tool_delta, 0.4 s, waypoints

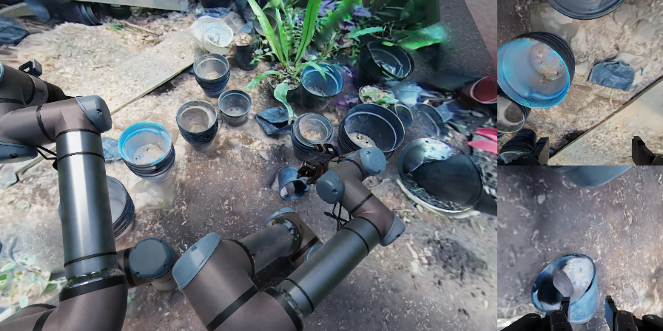R 217 907 425, -39 89 25, -82 -46 34, 41. L -469 645 515, 3 88 47, -100 2 3, 87. Camera 1088, 2 89 46, 100 -2 0

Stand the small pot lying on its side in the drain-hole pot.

R526507526490496482499
